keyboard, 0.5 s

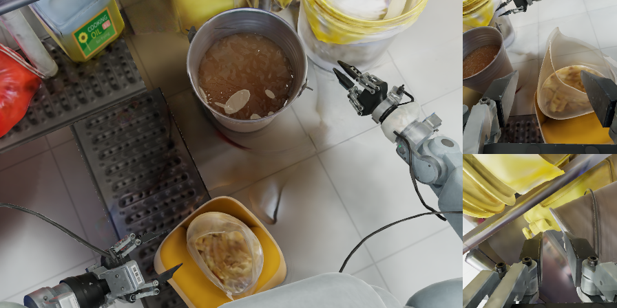R 240 1185 514, -64 13 76, -32 85 -42, 22. L -103 986 95, 73 51 46, 40 23 -89, 60. Camera 1437, 0 97 26, 100 0 0

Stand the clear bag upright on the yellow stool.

esc
